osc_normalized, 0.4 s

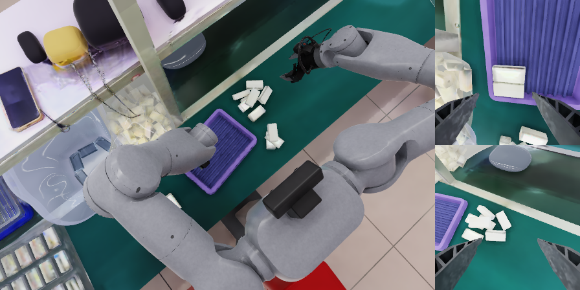R 347 -393 191, 49 22 -84, 39 -92 -1, 82. L 339 78 88, 18 12 -98, -97 -16 -20, 81. Camera 120 124 1089, 18 -15 -97, -64 -77 0

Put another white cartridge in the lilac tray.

[0.000, 0.000, 0.000, 0.000, 0.000, 0.000, -0.99, 0.002, 0.030, 0.012, 0.000, 0.000, 0.000, -0.99]
